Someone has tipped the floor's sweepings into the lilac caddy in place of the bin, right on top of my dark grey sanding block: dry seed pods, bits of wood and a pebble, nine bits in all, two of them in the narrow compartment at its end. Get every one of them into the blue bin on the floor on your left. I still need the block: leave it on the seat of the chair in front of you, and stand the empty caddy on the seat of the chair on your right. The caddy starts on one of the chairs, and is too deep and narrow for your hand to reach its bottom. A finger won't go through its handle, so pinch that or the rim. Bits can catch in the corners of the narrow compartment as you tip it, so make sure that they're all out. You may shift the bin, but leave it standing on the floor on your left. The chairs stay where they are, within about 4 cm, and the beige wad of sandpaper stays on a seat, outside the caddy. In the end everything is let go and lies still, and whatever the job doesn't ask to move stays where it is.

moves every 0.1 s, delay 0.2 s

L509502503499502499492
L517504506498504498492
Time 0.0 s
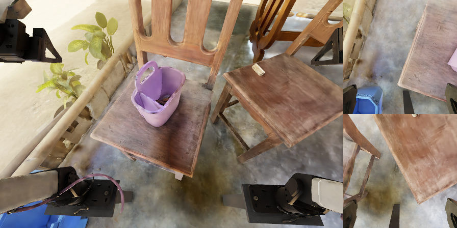C559 R594557319501590544600501496089 L417558325502589546600500497090

L534508513496509498487
L548511519496512498490
L563513523496516498486
L571511527498517499491
L576510527501518500487
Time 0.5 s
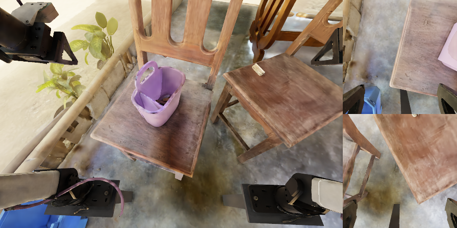C559 R594557319501590544600501496089 L432563328511592538598496481069

L579510526502517501491
L570512520503515502494
L563514517502512503500
L545512511502508503500
L534509508502506503500
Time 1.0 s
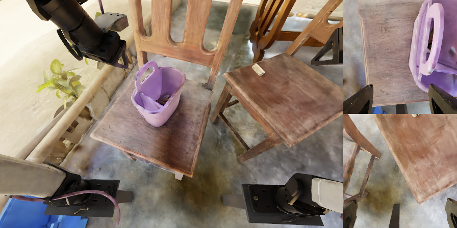C559 R594557319501590544600501496089 L464571335519594529589497454055

L517502506502502501500
L507497507
L502494507503499500500
L502494506503499500500
L502495506
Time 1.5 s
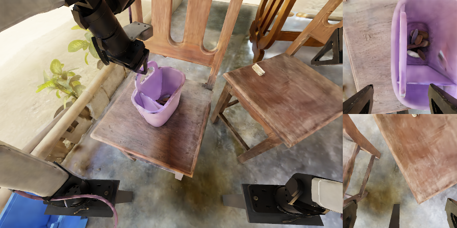C559 R594557319501590544600501496089 L472575335518595527585498448055

L502495506
L501496505
L501498503
hold
hold
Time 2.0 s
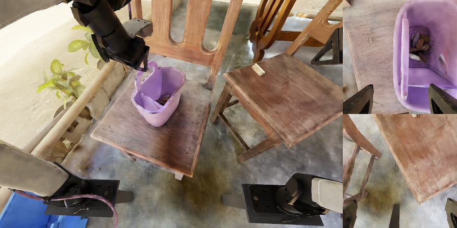C559 R594557319501590544600501496089 L472574337518594529586499449055

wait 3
L507505507502500499500
L513509514504501497500
L513518514503501498500
L510526511
L505530503497500501500
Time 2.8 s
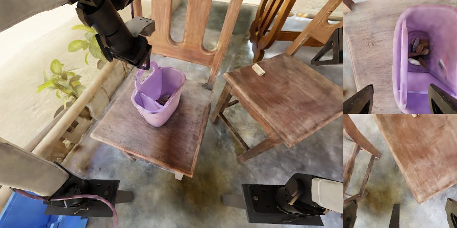C559 R594557319501590544600501496089 L475575340520592533586500449055

L501530499496500502500
L500520498497500502485
L499514497497500501485
L499508498498500501460
L498508497498500501460
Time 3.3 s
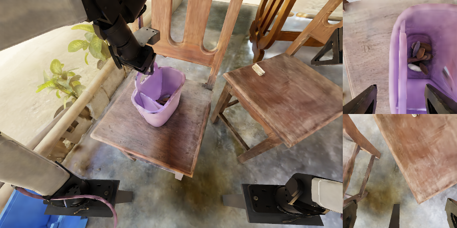C559 R594557319501590544600501496089 L476582341519593531586500448041

L498507497498500501477
L498507497498500501494
L498507497498500501494
L497507497498500501494
L499500496498505501494
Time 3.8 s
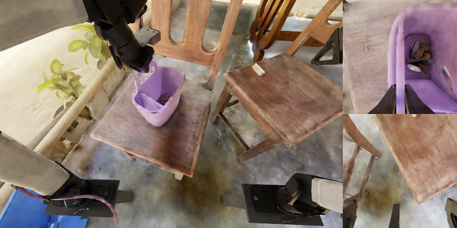C559 R594557319501590544600501496089 L476582341519593531586499448007

L500492494498509501494
L501492491498519501494
L502491488498528501494
L500492482498539501494
L497493478498546501494
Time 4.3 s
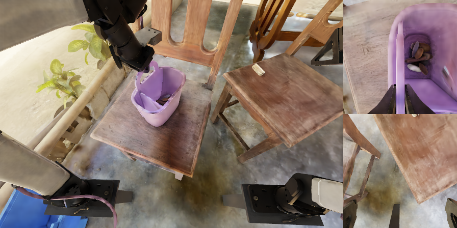C559 R594557319501590544600501496089 L477582341522593529580500439007

L495493476497551501494
L492493474497553501494
L491493473497553501494
L492493473497553500494
L493493476497548500494
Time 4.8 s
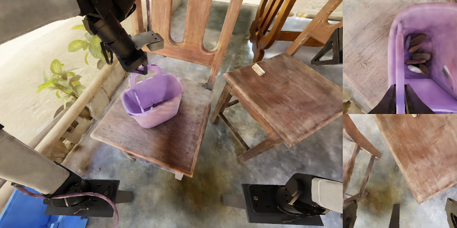C559 R594557319501590544600501496089 L475582338532593515539502408007

L493492480497542500494
L495493488499532500494
L496493496501523499494
L494500494500515500494
L492508492498509501494
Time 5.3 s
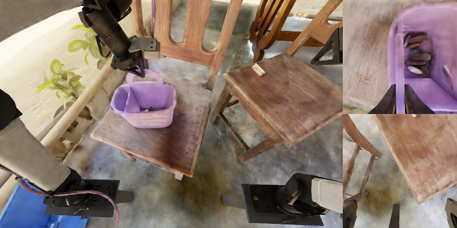C559 R594557319501590544600501496089 L475582335536593499495500400007

L491508493498506502494
L491508494498505502494
L492508495498504502539
L492508495498504502539
L493505496498503502525
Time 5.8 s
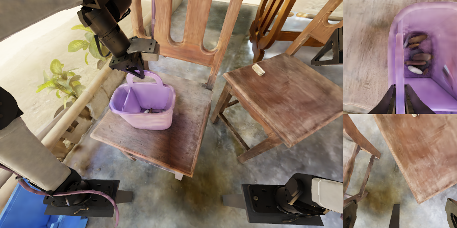C559 R594557319501590544600501496089 L474582334537593497490501401020

L497498497
L499496497
L500496498
L493487490495501501506
L487477482492501502506
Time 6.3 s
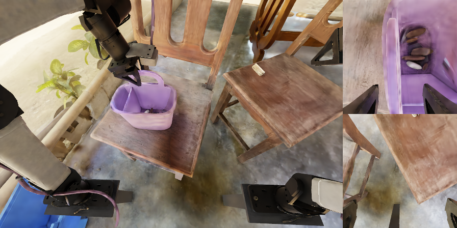C559 R594557319501590544600501496089 L473585334534594495487499401044

R486499511505493504493 L485466495497496500509
R472498522510487508493 L486461508502490498507
R449501533515476513490 L483471511503480498509
R429501541519468517493 L479484506500472499506
R412502541522461520490 L469493496497462500509
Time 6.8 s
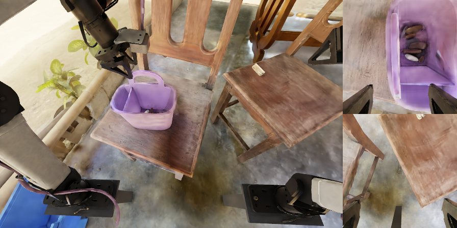C559 R589559322492588547600507504080 L467573336535594499494501400059

R403500540525458521493 L462491491499456500507
R398500535527456522490 L457487491502451500509
R397499531529455522493 L455487492503449500506
R399497524531455522490 L455489494503449500509
R400495518533456522493 L455492496502448501506
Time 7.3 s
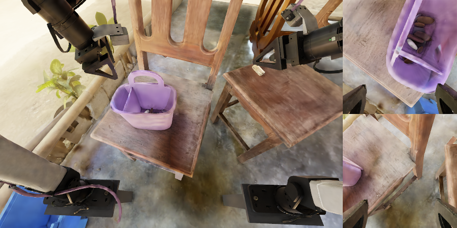C559 R553567333447570548581524554064 L451572331531595511543496410073

R404493508536457522493 L455493496503449501505
R407492501537459522500 L455493495503449501500
R419496493533464520500 L459493495504455501500
R429500488529468518500 L463492496504460501500
R449502486521476513500 L473494498504470501500
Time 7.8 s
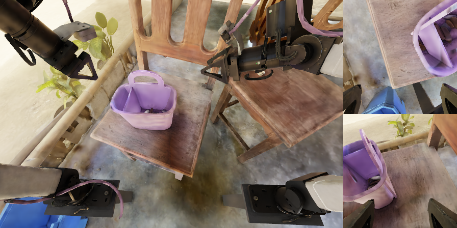C559 R517575335414542527537516591054 L434570326517595525587497451080

R463505486515482509500 L480495500504478500500
R479499491510489507500 L489496501505487500500
R488496494508493505500 L494496503505492500500
R494495496505495504500 L497495503505495501500
R495496496504496503500 L497495504505496501500
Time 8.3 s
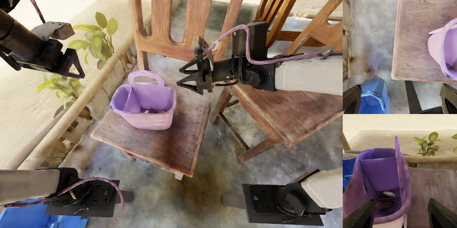C559 R503579331406531515517505598054 L427570325510596528596498473080

R496498496503496502500 L498495504505496501500
R496499496502497502500 L498495504505497501500
R497500496501497501500 L499496503504498501500
R498501497 L499497502503499500500
R499501499
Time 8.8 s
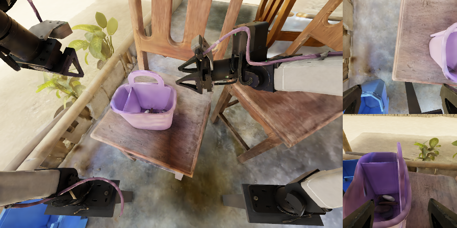C559 R503577330405528513515502599054 L426569325508595531597499476080

hold
hold
hold
hold
R490501507501502500500
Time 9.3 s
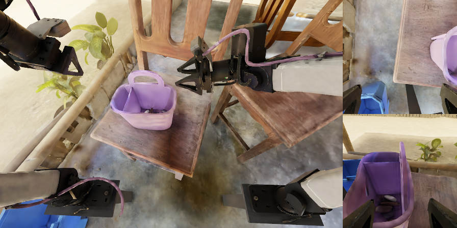C559 R502578330405528512513503599054 L426568326508594532597500476080

R480502513502503501500
R468506515501502501500
R463505518
R466501516502503501500
R471498514502503501500
R478497512502503501500
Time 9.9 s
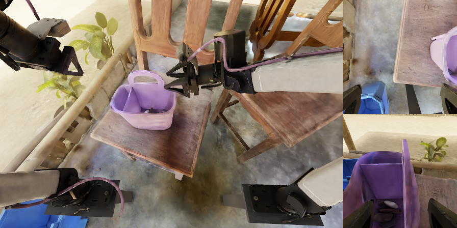C559 R491584331405529508510503599054 L426568326508594532597500477080

R481497511501503501500
R488497509501504500486
R494495509501504500486
R498493509501504501460
R500493510501504501460
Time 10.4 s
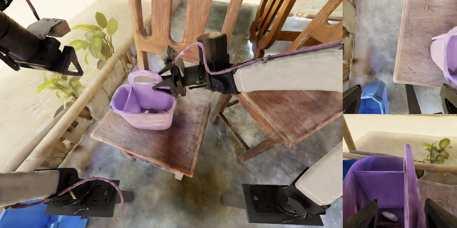C559 R484585331405529507508503600041 L426568326508594532597500477080

R500493509501504501476
R500494507500503500493
R500493507500503501493
R500493506501502501493
R501487503499502499493
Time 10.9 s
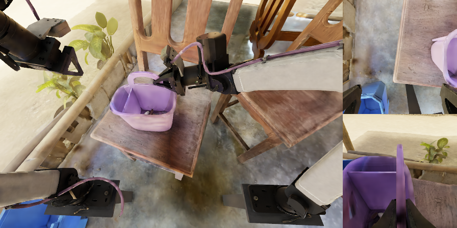C559 R484585333405530509511503599007 L426568326508594532597500477080

R502481501496501497493
R501466501500501500493
R500452501504500503493
R500454499506499505493
R501459497506498505493
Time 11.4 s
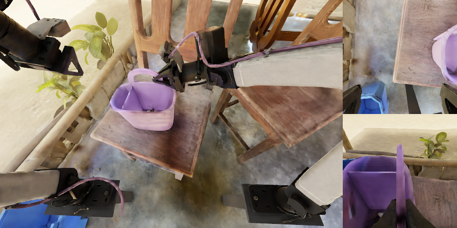C559 R483583335407534511514507599007 L426568326508594532597499476080

R501468495505498505493
R502476495504498504493
R502477495504498504493
R502476495504498504493
R501478495504498504493
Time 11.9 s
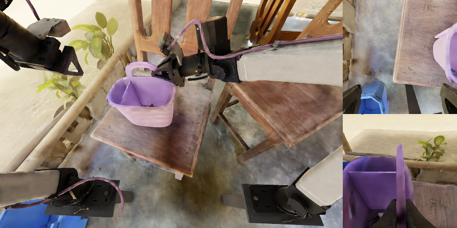C559 R483578335406533511514506599007 L426568326508594532597499476080

R500482496504498504493
R499490497502498503493
R498497499
hold
hold
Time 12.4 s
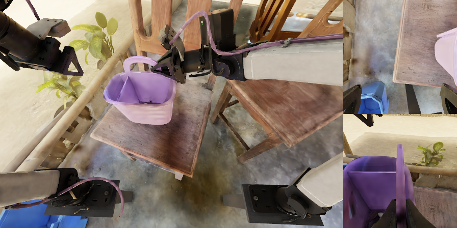C559 R483573334405529511512503599007 L426568326508594532597499476080

hold
hold
R500502501
R500503501
R500503501
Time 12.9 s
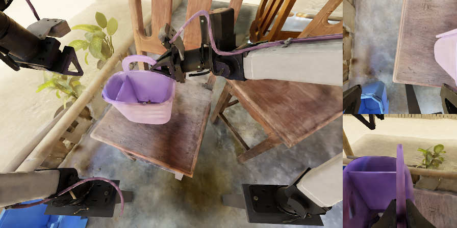C559 R483572334405528511512502599007 L426568326508594532597499476080

R500503500
R500503500
R504512501490507491493
R509521501480514483493
R517518499474522475493
R523511493471528469493
R529498484474531466493
R535488477477533464493
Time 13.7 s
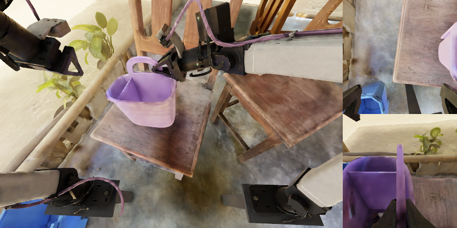C559 R485575335413546517528517595007 L426568326508594532597499476080

R542491471478534464493
R548501467476535463493
R552514464473537465493
R552520463471539467493
R547529465469540471493
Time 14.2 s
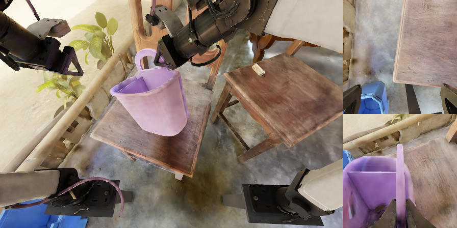C559 R491562327441575530564521574007 L426568326508594532597499476080

R542535467468541473493
R535540469468542477493
R530540470468543481493
R523538473469544486493
R517536476469544489493
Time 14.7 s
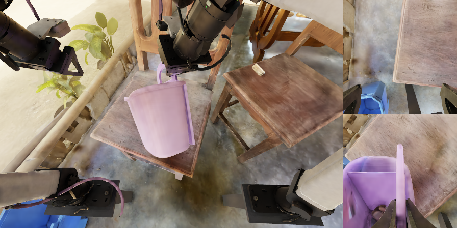C559 R498567318469593521592525529007 L426568326508594532597499476080

R510535479469544492493
R503534478468544494493
R499532479467544496493
R497530480467543498493
R495527481466543499493
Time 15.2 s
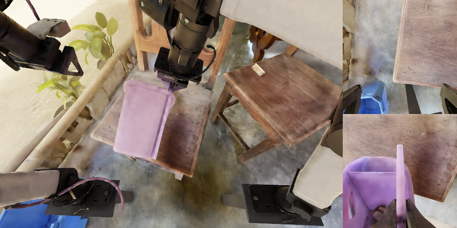C559 R496577314476597504593524471007 L426568326508594532597499476080

R494525483466542499493
R491523488468536500493
R489521491471530502493
R492519496475518508493
R497519498478507514493
